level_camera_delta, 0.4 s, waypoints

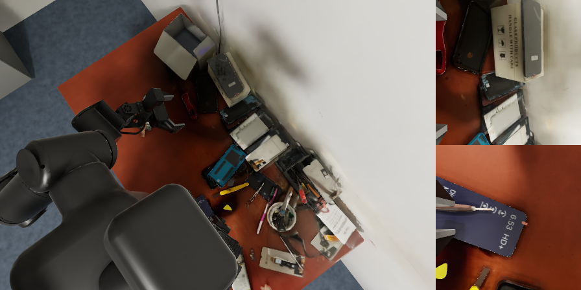R -25 994 -130, -20 97 16, 61 0 80, 27. L -132 909 271, 75 61 26, 37 -6 -93, 107. Camera 1048, 0 99 16, 100 0 0

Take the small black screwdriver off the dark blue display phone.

R495499495502504501501
